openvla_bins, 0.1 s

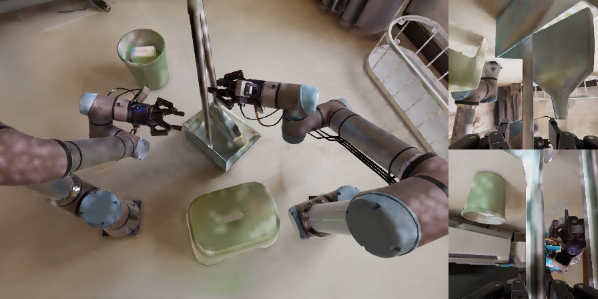R -38 -202 829, -91 -21 35, -33 89 -31, 23. L -154 -101 912, 97 16 19, 8 -93 35, 50. Camera 1083, 1 -40 -92

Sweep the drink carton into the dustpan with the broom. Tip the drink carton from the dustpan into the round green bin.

128 129 131 128 128 128 1 128 128 128 128 128 128 148
